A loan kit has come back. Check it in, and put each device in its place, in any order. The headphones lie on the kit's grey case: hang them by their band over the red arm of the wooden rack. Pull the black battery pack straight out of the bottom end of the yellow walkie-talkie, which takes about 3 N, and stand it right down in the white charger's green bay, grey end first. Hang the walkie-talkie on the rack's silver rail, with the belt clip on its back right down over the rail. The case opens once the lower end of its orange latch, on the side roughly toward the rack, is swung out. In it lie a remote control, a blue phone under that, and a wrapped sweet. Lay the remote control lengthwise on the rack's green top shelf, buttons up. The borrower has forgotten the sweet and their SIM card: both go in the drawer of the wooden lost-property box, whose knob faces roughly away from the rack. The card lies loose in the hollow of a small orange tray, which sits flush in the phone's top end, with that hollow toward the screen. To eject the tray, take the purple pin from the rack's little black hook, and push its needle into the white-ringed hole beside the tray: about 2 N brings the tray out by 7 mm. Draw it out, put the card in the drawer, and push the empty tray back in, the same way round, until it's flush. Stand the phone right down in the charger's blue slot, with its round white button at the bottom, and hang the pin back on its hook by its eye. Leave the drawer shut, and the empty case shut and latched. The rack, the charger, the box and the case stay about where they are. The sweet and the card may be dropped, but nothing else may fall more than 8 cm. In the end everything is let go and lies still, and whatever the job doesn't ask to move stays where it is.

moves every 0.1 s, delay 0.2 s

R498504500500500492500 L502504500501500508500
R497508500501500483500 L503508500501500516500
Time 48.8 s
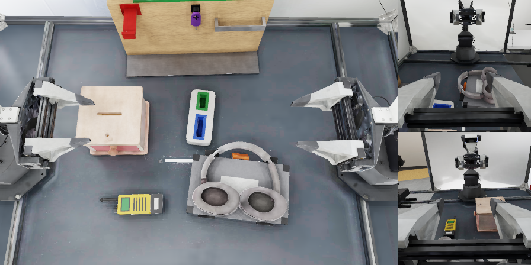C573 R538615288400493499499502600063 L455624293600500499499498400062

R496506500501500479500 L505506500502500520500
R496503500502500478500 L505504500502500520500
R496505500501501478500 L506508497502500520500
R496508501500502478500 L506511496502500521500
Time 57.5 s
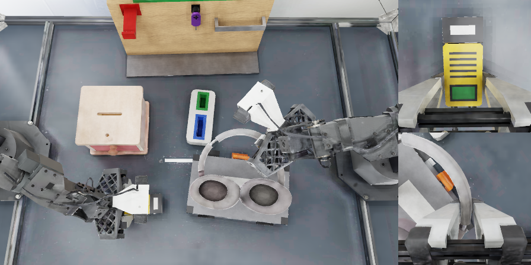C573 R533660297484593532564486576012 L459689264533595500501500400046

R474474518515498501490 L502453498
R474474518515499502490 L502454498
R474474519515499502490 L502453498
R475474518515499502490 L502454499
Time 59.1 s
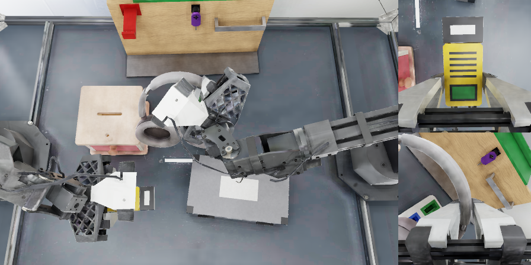C573 R499639323481544588555431547012 L458659264532595500502499400046

R470475532524499501490 L502485499
R470476532524499501490 L502485499
R481481523515500502490 L503488499
R484481522514501503493 L502489499
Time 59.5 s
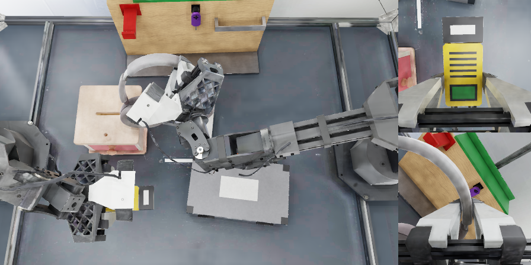C573 R488633332478518596553420528008 L458657264532595500502499400046

R483480520514500503493 L502489499
R484480522515500503494 L503488499
R491482518510501503494 L502490499
R493482516508501503494 L502490499
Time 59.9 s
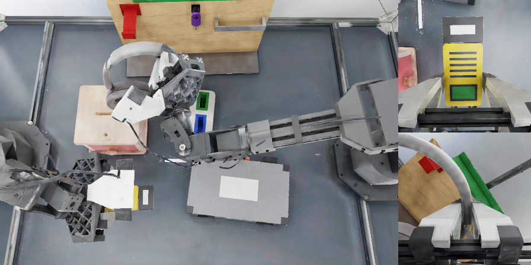C573 R480631337476502597553417515007 L459655264532595500502499400046

R494482515508501503494 L502491499
R494482514508501502494 L502490499
R495483513507501502494 L502491499
R496482514507502503494 L502491499
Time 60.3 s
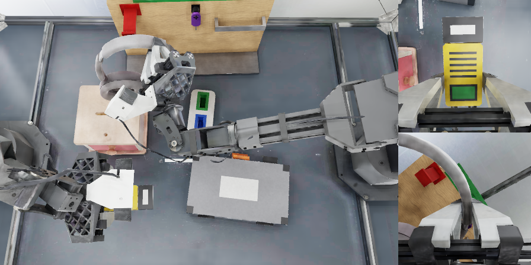C573 R477630339475496597553416510007 L458654264532595500502499400046

R496482513507501503494 L502491499
R498482513507501503494 L502491499
R498482512506502503494 L502491499
R500483511504502503494 L502492499
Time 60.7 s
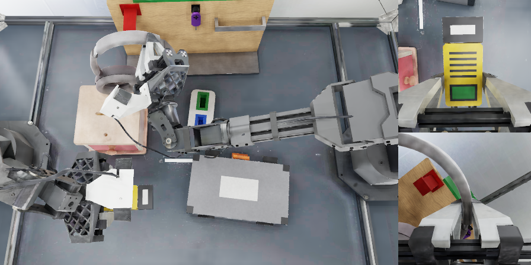C573 R474630341475489596552415504007 L459654264532595500502499400046

R502482508503502503494 L502492499
R503482506502501503494 L502492499
R503482504502501504494 L502493499
R503481504502501504494 L502495499
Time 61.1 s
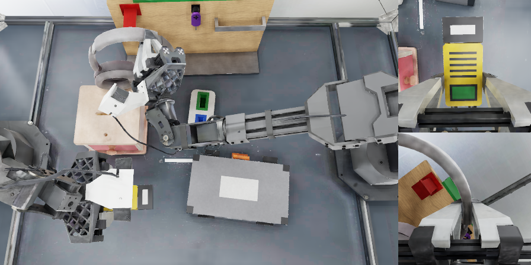C573 R474630343475488596552415502007 L459653263533594499502499400046

R504481504502501504494 L501497499
R504483504502501503494 L500498500
R503485503501501503494
R503487501500501503494
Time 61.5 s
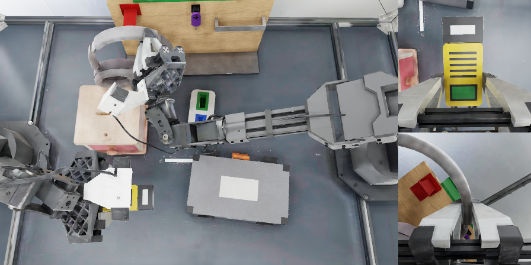C573 R474629344476486596552415501007 L459652263534594499501498400046

R502488499
R502492499
R501495499
hold
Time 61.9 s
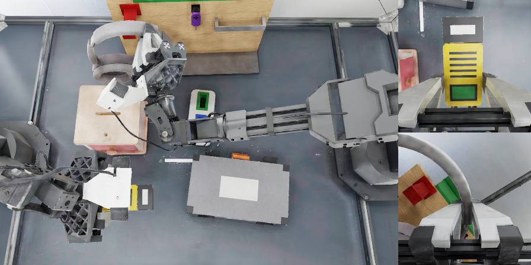C573 R474626344477485596554416500007 L459652263534594499501498400046

hold
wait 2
R497505514
R494511528
R494513532
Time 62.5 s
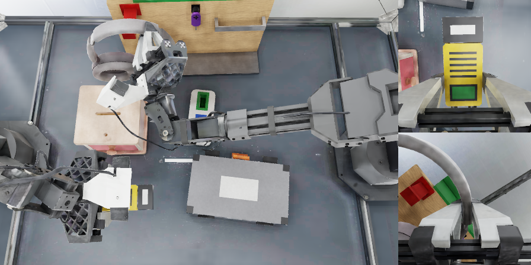C573 R474625344476486596555416501007 L459652263534594499501498400046

R495526536
R495536532
R494532521
R496532516
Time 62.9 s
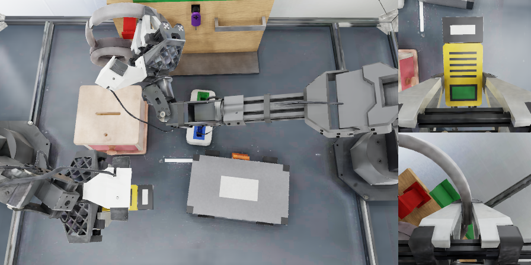C573 R473628356478485596556417501007 L459652263534594499501498400046

R496533514
R496532512
R497531509
R498528506
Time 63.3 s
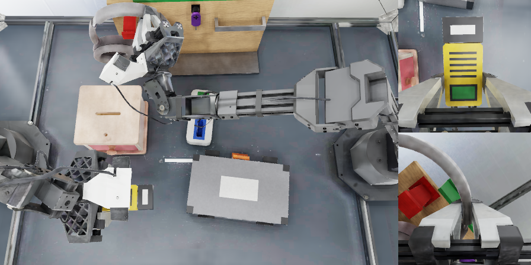C573 R472634360477485596556417501007 L459652263534594499501499400046

R498527503
R498523502
R499522502
R500523502
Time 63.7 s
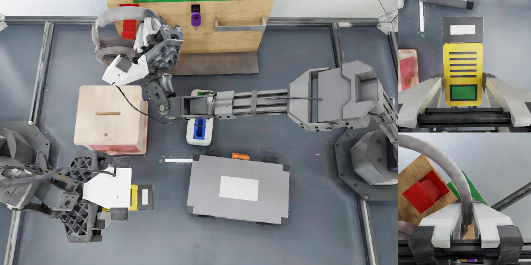C573 R472638361477485596556417501008 L459652263534594499501499400046

R500525502
R500526502
R500526502
R500523502
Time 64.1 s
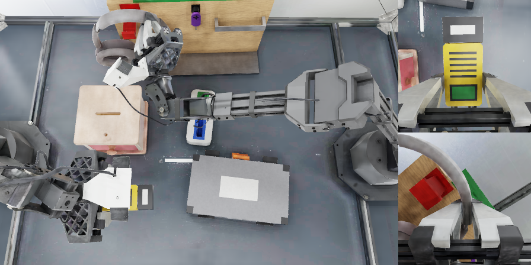C573 R472641361477485596557418501008 L459652263534594499501499400046

R500520502
R501518502
R501517502
R501516502
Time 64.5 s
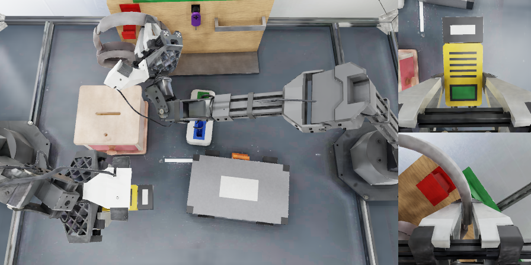C573 R471642361477485596556417501008 L459652263534594499501499400046

R501516502
R501513502
R501510501
R500506500
